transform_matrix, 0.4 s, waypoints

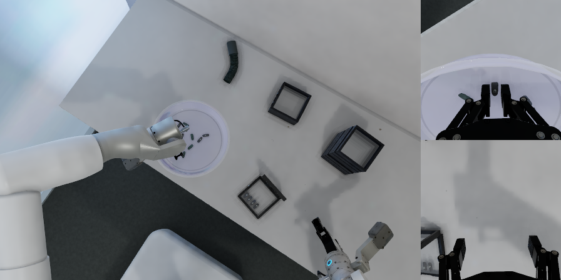R 469 -225 98, 36 12 -93, -30 -92 -24, 72. L 454 253 12, 1 0 -100, 49 87 0, 13. Camera 397 95 1158, 11 7 -99, 53 -85 0
right matrix: 0.885 -0.299 0.357 0.469 -0.363 -0.924 0.124 -0.225 0.292 -0.239 -0.926 0.098; gripper: 0.072
left matrix: -0.873 0.487 0.006 0.454 0.487 0.874 0.001 0.253 -0.005 0.004 -1.000 0.012; gripper: 0.013

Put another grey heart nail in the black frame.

right matrix: 0.885 -0.299 0.357 0.469 -0.362 -0.924 0.123 -0.225 0.293 -0.238 -0.926 0.097
left matrix: -0.873 0.487 0.005 0.452 0.487 0.873 0.002 0.253 -0.003 0.004 -1.000 0.006; gripper: 0.003
